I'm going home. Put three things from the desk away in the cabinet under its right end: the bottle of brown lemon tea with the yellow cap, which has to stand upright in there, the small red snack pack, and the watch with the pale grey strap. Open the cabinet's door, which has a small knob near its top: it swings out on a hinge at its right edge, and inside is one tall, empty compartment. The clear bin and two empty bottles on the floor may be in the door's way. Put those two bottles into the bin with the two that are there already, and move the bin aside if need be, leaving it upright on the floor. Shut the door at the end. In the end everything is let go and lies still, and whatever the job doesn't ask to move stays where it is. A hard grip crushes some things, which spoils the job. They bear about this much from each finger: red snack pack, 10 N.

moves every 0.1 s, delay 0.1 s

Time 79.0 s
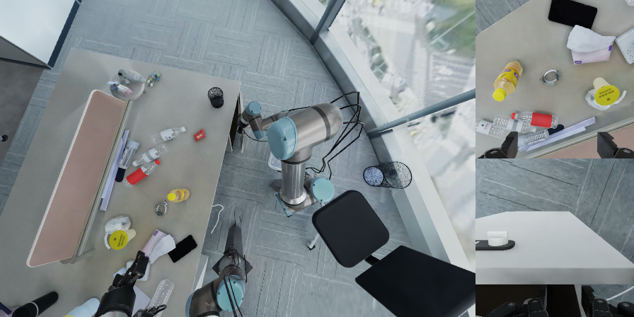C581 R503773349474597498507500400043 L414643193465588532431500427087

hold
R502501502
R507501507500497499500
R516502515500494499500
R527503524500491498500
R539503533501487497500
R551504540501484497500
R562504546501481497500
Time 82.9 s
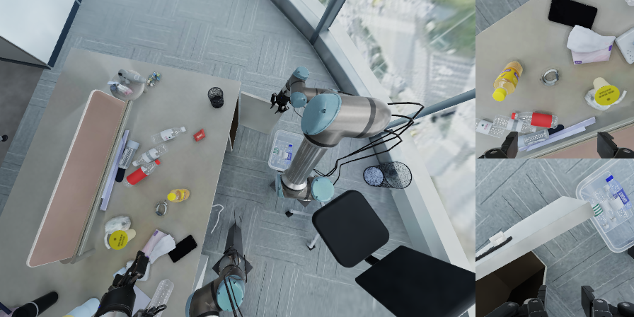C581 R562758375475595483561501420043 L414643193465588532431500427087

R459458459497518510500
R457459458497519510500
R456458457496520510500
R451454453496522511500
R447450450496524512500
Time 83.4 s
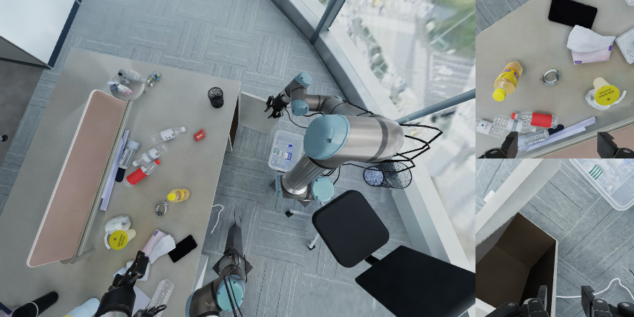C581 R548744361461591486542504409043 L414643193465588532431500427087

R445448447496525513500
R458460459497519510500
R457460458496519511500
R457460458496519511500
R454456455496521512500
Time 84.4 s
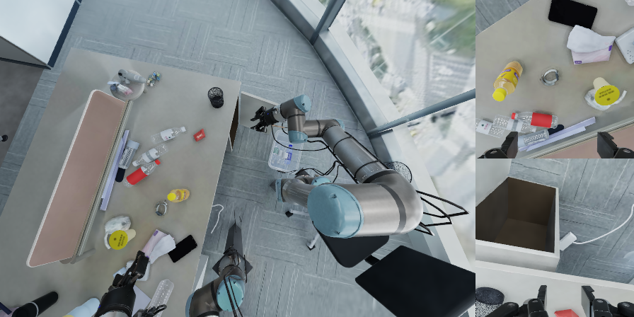C581 R521718336439579502499501400043 L414643193465588532431500427087

R487488487499506503500
R493493492499503502500
R496497496
R498498497
R499499498
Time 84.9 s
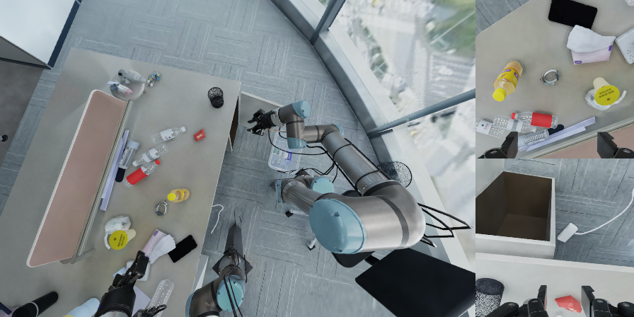C581 R517715332436577505492499400043 L414643193465588532431500427087

hold
hold
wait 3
R498500500
R492500497500499498500
R482498493499498497500
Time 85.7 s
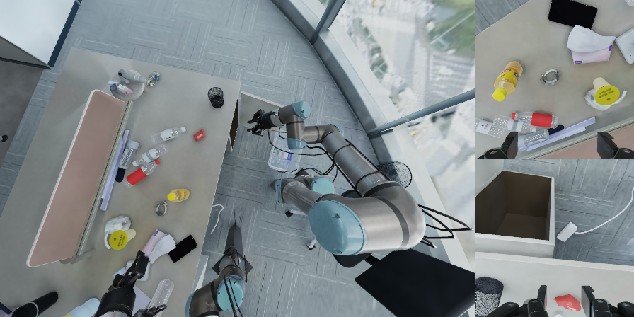C581 R516714331436577504492499400043 L414643193465588532431500427087

R469497488499498494500
R455494481498497493500
R441492473499497491500
R428489464499497491500
R417485455500498490500
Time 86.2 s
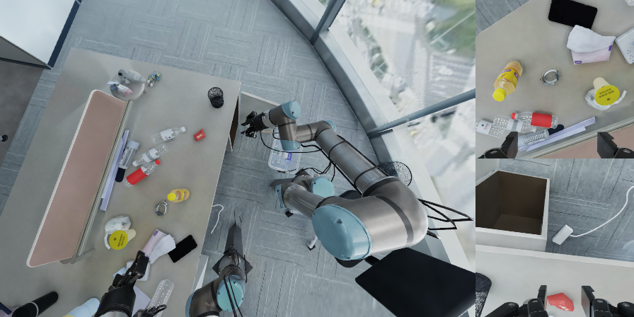C581 R506713327440580502495498400043 L414643193465588532431500427087

R407482444502499491500
R399478432503499493500
R393474418504500495500
R417479433503500498500
R416476423503501500500
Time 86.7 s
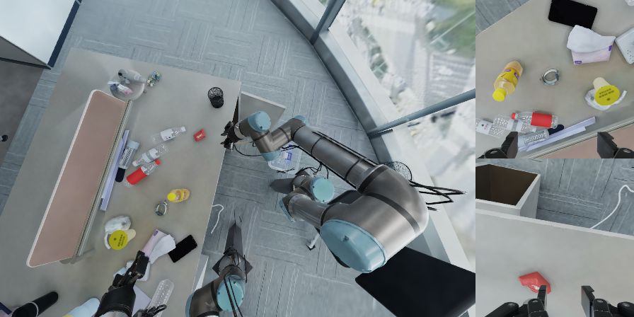C581 R478708310448585502497500400043 L414643193465588532431500427087

R416473412503502502500
R412468396503502504500
R431474414502502504500
R433472404501502506500
R438471398500502508500
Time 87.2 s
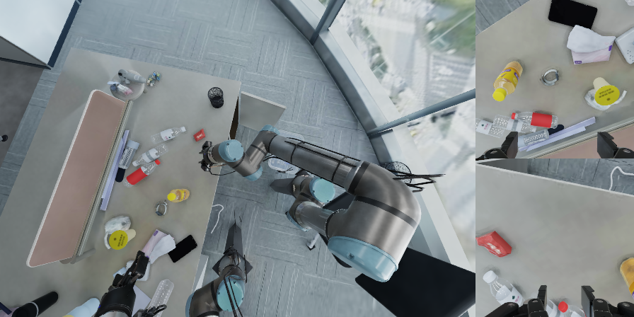C581 R453700284446584505496503400043 L414643193465588532431500427087

R441469389499502509500
R456475412499502507500
R462476413499502507500
R469478419498502507500
R474480426498502507500
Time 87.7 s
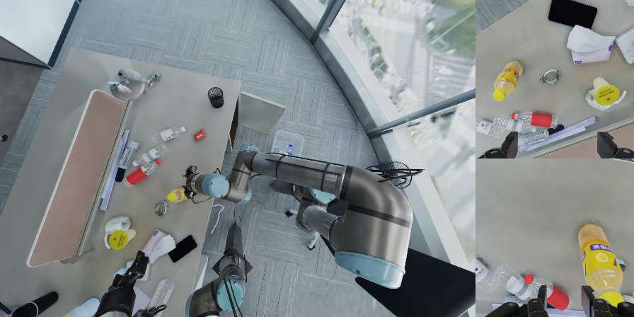C581 R437692255440580506494502400043 L414643193465588532431500427087

R480484441498501506500
R487489460499501504500
R492493477
R496497488
R498498495
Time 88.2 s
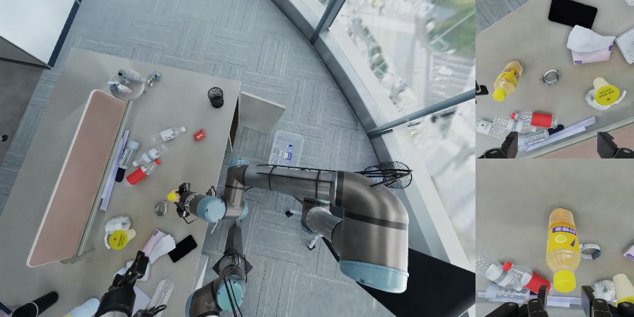C581 R432688239436577505492500400043 L414643193465588532431500427087

R498499498
hold
hold
hold
hold
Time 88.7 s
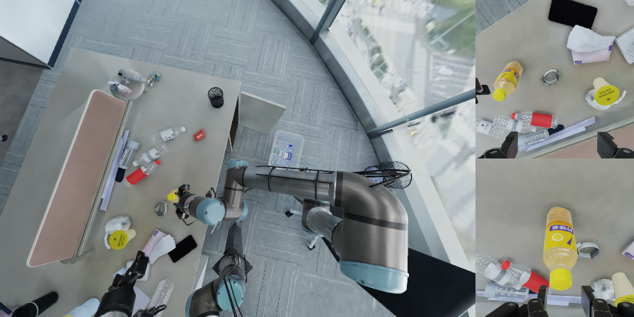C581 R431687238436577505492500400043 L414643193465588532431500427087

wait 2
R497505501499500500524
R493509501499500500524
R490512501499500500524
R488514502500500500524
R490511501500500500510
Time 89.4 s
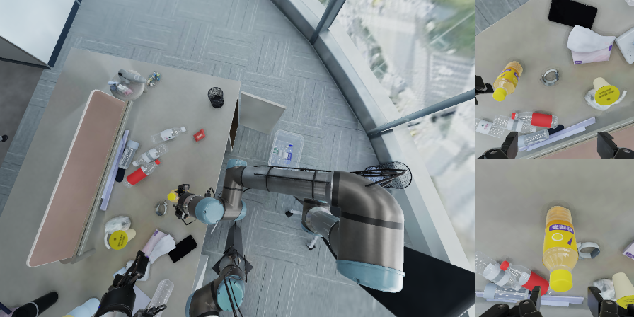C581 R430689238436577505492500400062 L414643193465588532431500427087

R490511501
R491510501
R491510501
R491510501
R491510501
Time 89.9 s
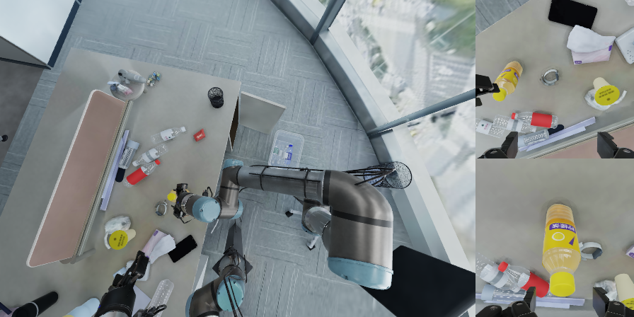C581 R427692239436577505492500400066 L414643193465588532431500427087

R492509500
R493508500
R494508500
R494507500
R495506500
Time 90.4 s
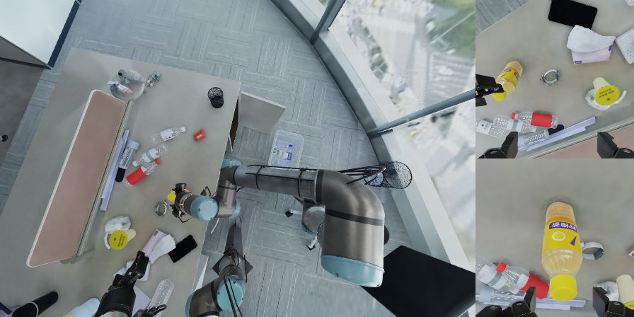C581 R425695239436577505492500400066 L414643193465588532431500427087

R496505500
R496504500
R497504500
R497504500
R497504500
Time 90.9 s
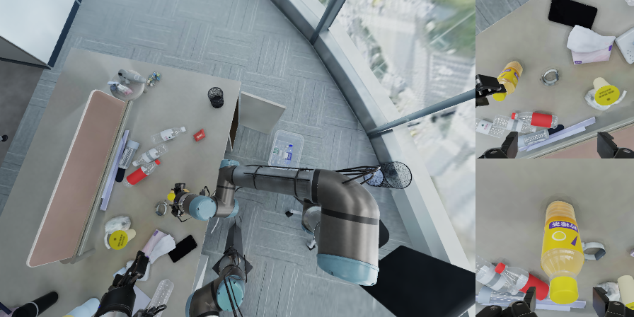C581 R423697239436577505492500400066 L414643193465588532431500427087

R497503500
R497503500
R497503500
R497503500
R498503500
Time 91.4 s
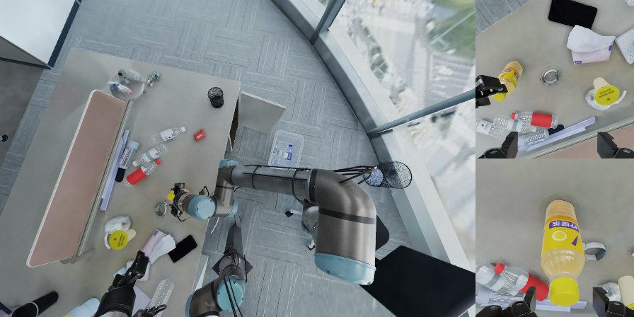C581 R422697239436577505492500400066 L414643193465588532431500427087

R498503500
R498503500
R497503500
R497503500
R498503500
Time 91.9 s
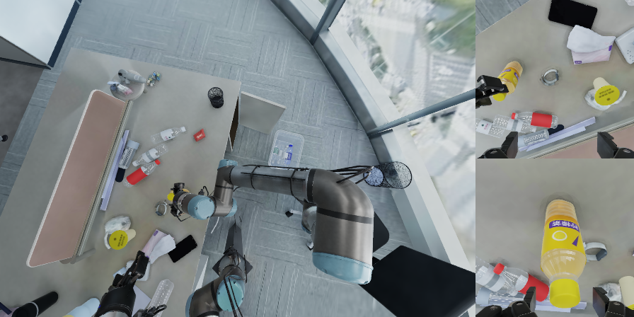C581 R422698240436577505492500400066 L414643193465588532431500427087

R499502499
hold
hold
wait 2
R500500500500500500460
R500500500500500500460
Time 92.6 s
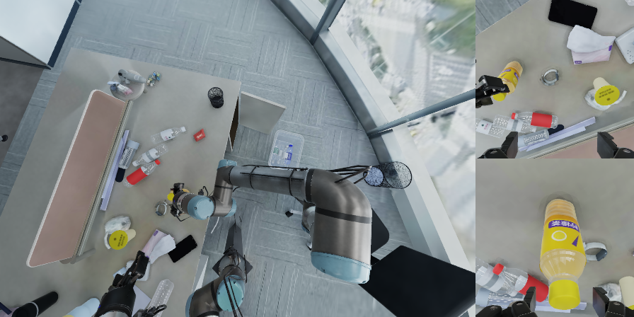C581 R421699239436577505492500400066 L414643193465588532431500427087

R500500500500500500460
hold
R500500500500500500460
R500500500500500500463
R500500500500500500467
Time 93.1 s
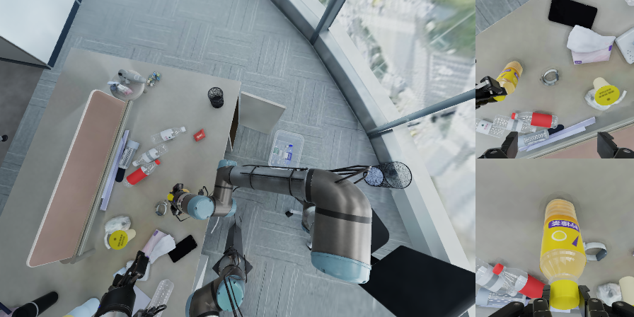C581 R421699239436577505492500400034 L414643193465588532431500427087

R500500500500500500467
R500500500500500500467
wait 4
R500488501
R501476501
R511459508
R522445515
R537440526
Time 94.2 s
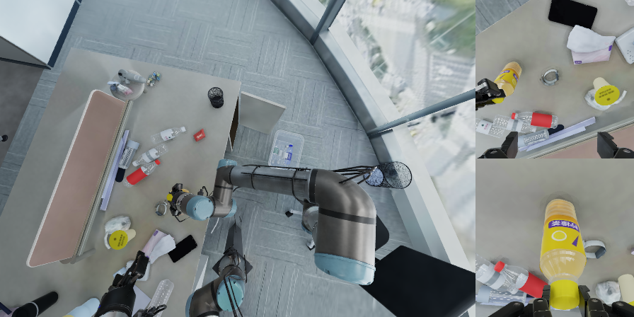C581 R422695240436577505492500400034 L414643193465588532431500427087

R549439534500501500490
R559442539
R547457531
R550458533500502500490
R552457534
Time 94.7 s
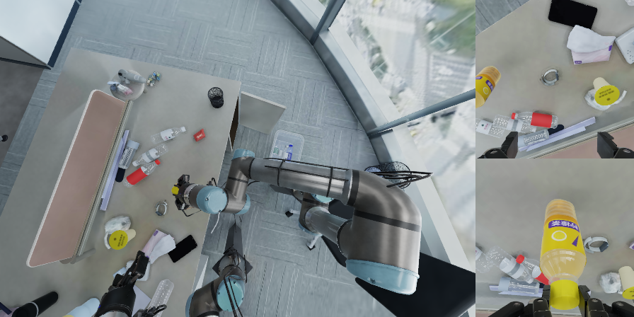C581 R435678249436577506491500400034 L414643193465588532431500427087

R557453538
R562449541500502501490
R549461532
R551460533
R552459534
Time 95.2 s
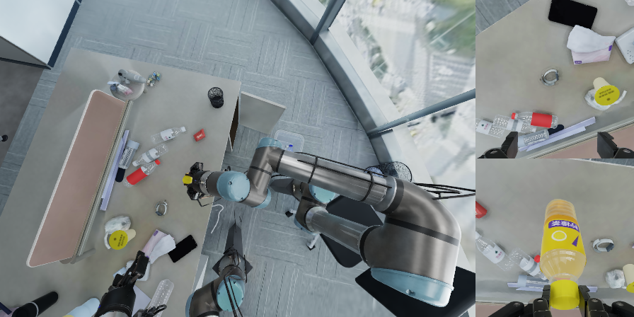C581 R451664260436577507489500401034 L414643193465588532431500427087

R558454537500502500490
R562450540
R549461531
R550458532
R552457533
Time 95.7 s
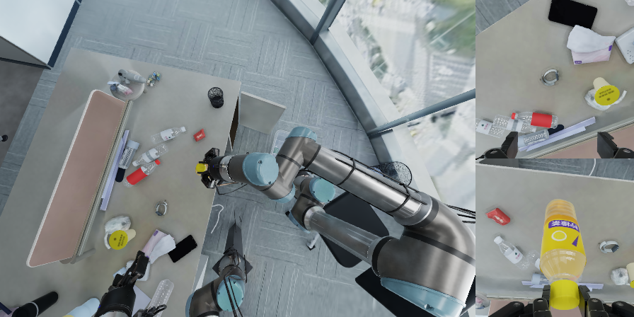C581 R467652270436577508488500401034 L414643193465588532431500427087

R557452537500502500490
R562449541
R549459531
R550458532
R551458532
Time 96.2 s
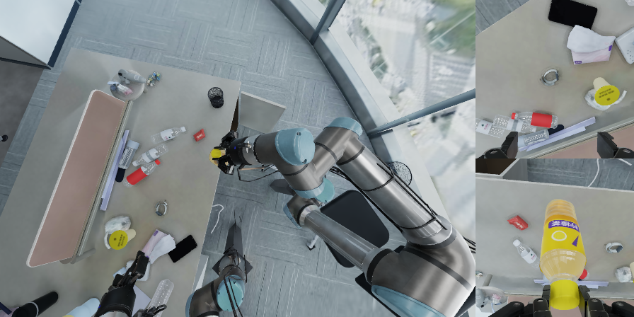C581 R484639281437577508486500401034 L414643193465588532431500427087

R555454536500501501490
R554455535
R552456533500502501490
R543463527
R536469522
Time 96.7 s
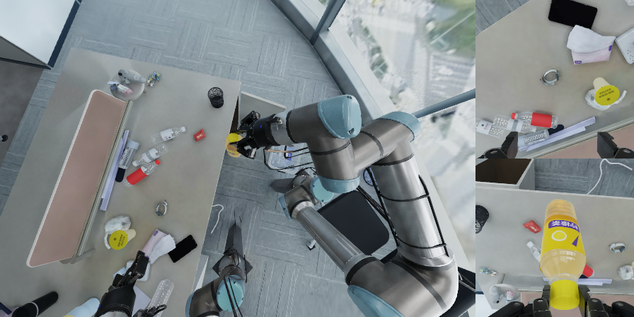C581 R499626292437577509485500401034 L414643193465588532431500427087

R524479515
R515487509
R508492505
R504496502
R502497501
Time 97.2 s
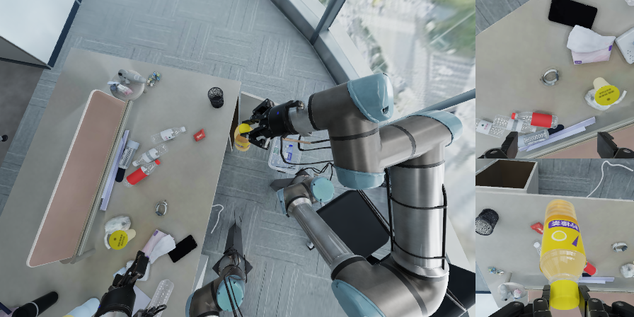C581 R506620296437577510484499401034 L414643193465588532431500427087

R501498500
hold
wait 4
R499502502
R497508509
R495516521
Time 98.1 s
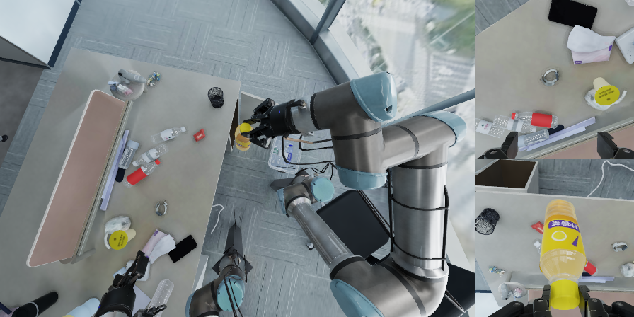C581 R507619296436576510484500401034 L414643193465588532431500427087

R492528534
R490541548
R488555560
R488569570
R488583576
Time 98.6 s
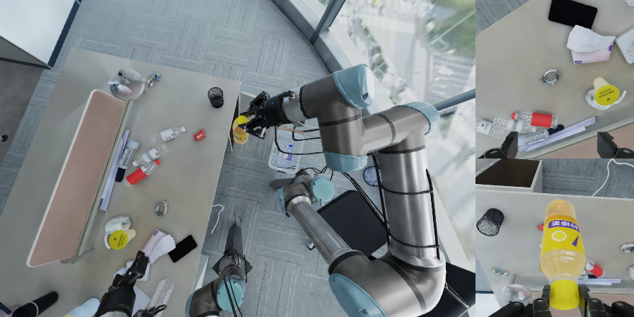C581 R504628307436576510484500401034 L414643193465588532431500427087

R490597580
R493610579
R496588559
R500596555500500499490
R504605550
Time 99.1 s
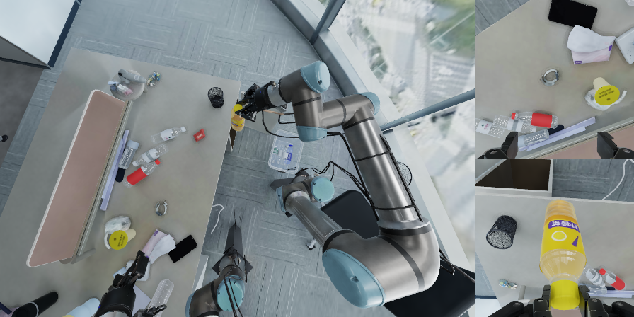C581 R502655330436577510484500401034 L414643193465588532431500427087

R508620547
R507598535
R511606528
R514611519
R518621511
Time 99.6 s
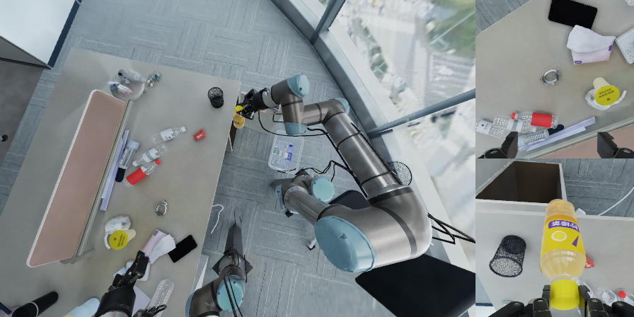C581 R503686343437577510484500401034 L414643193465588532431500427087

R522627501
R518598496
R520595486
R521591477
R522592468
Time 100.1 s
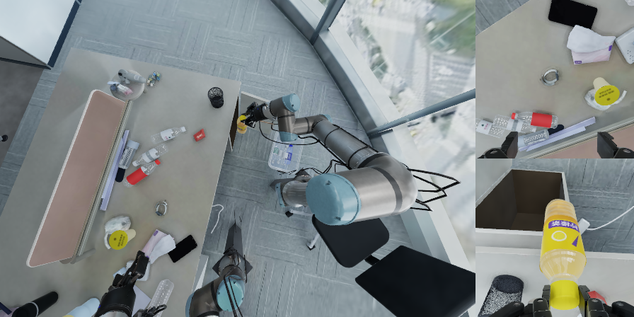C581 R509719344437577510484500401034 L414643193465588532431500427087

R523589459
R523581452
R522570448
R520558447
R517547448
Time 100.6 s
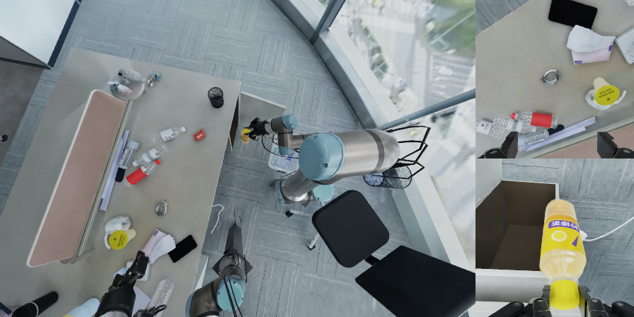C581 R515745333437577510484500401034 L414643193465588532431500427087

R515536451
R512527455
R510519461500501501490
R507513469
R505509477
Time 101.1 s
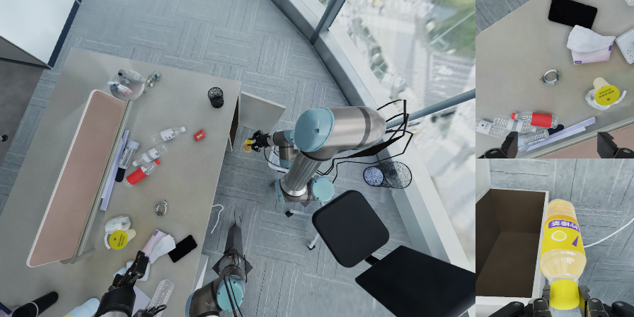C581 R520756319437577510484500401034 L414643193465588532431500427087

R503505485
R502503491
R501502495
R501501497
R500501498
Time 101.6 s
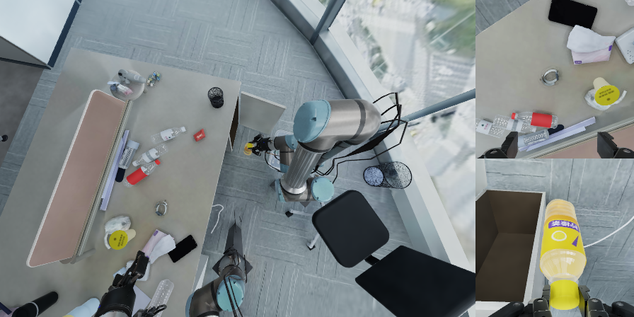C581 R521757314436576511484500401034 L414643193465588532431500427087

hold
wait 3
R500501502
R499504508
R497509519
R494515531
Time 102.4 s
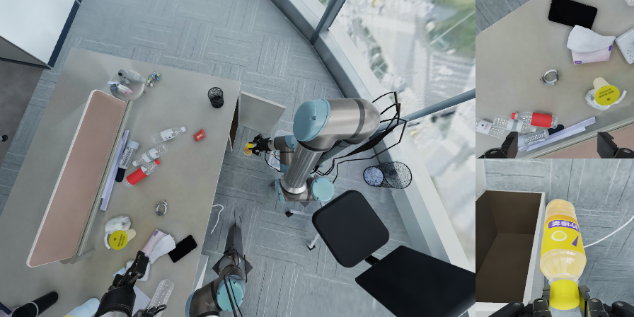C581 R521758315436576511483500401034 L414643193465588532431500427087

R491523544
R487531556500499499490
R483539568
R478547577
R473555584
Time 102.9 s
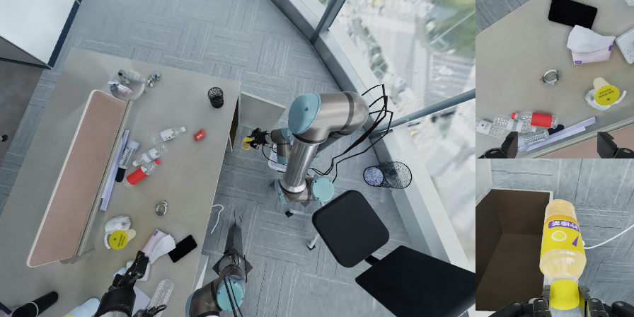C581 R518765328437577510484500401034 L414643193465588532431500427087

R467563589500500499490
R461570591
R456578591
R451584589
R461566567
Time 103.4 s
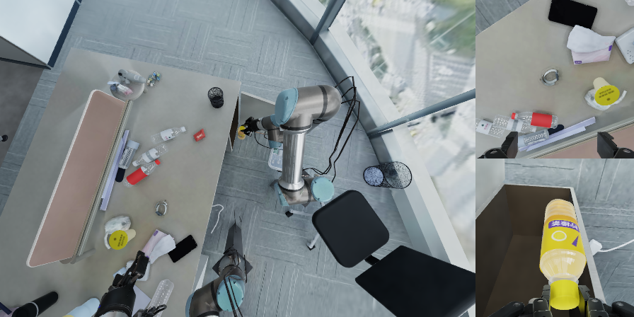C581 R508784355437577510484500401034 L414643193465588532431500427087

R458570564
R454575560500500499490
R447585561
R441593558
R438598552
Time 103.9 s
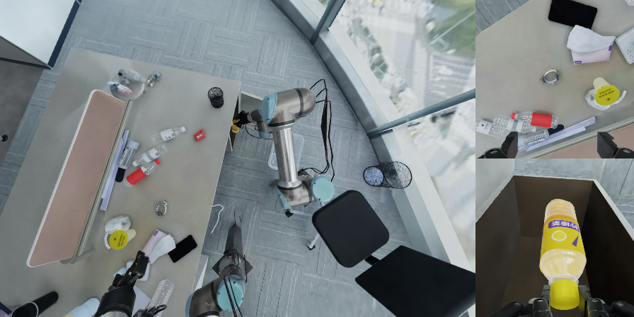C581 R494807375437577510484500401034 L414643193465588532431500427087

R437599544
R437598535
R439595526
R442591517
R446585509500500501490
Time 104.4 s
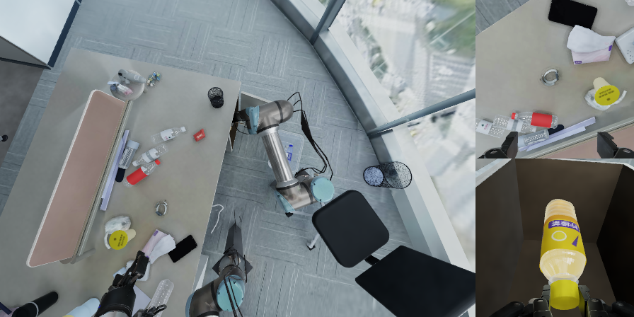C581 R476837389438578510484500401034 L414643193465588532431500427087

R451578502
R456571497
R462562493
R468553491
R474544490
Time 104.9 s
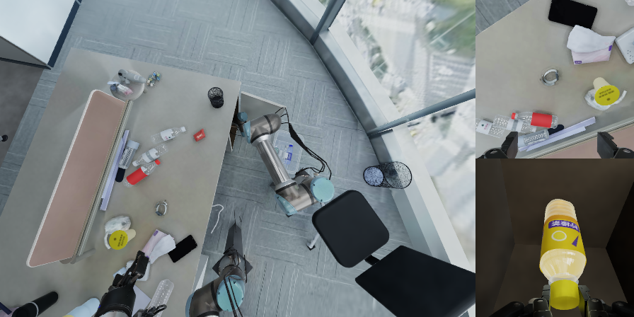C581 R462860390437577510484500401034 L414643193465588532431500427087

R479534491500501501490
R485524493
R491515496
R495509498
R497504500
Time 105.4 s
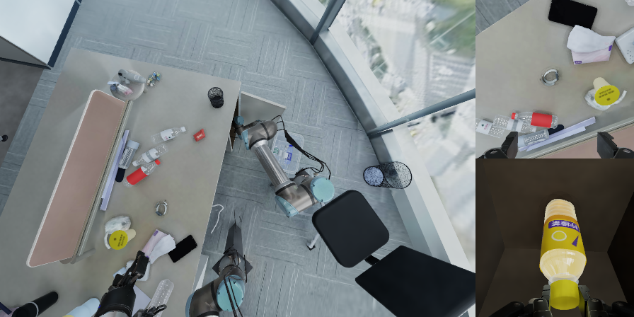C581 R456870387437577510483500401034 L414643193465588532431500427087

R498502500
hold
hold
hold
hold
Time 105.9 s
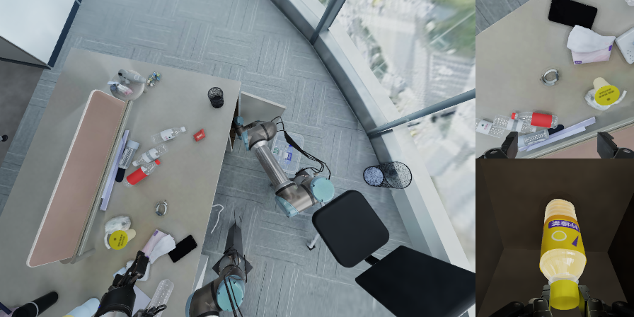C581 R455870387436576511483500401034 L414643193465588532431500427087

hold
R500500500500500500533
R500500500500500500533
R500500500500500500533
R500500500500500500533
R501500500500500500526
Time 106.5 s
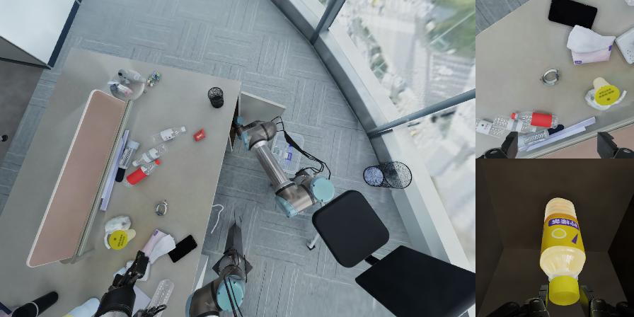C581 R455870387436577511483500401048 L414643193465588532431500427087

R501500500500500500511
hold
hold
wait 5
R507489500
R515479498
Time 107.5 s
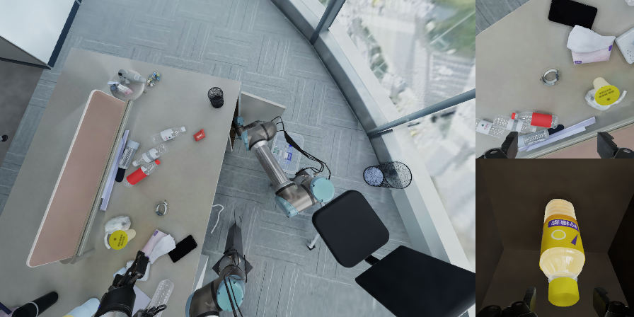C581 R456871387437577511483500401067 L414643193465588532431500427087

R528461494
R538447490500499500500
R543434482500497499522
R545425476501495499522
R535440479501496499522
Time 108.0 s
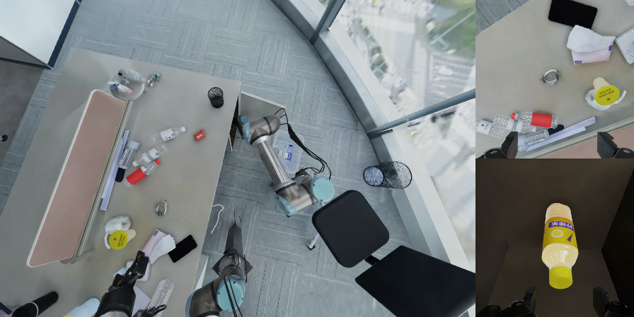C581 R464859385437577510484500401067 L414643193465588532431500427087

R534437476501495499521
R534435474501495499508
R536428470501494499500
R539422468501493499500
R530439474501494499500
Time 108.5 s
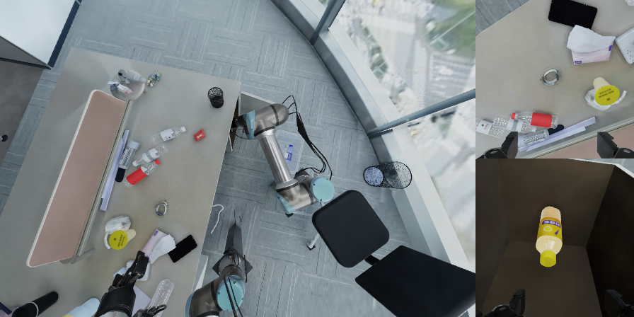C581 R475839377437577507489501401088 L414643193465588532431500427087

R531438473501494499500
R532436472501494499500
R536429470501494499500
R539423467501493498500
R530439474500495499500
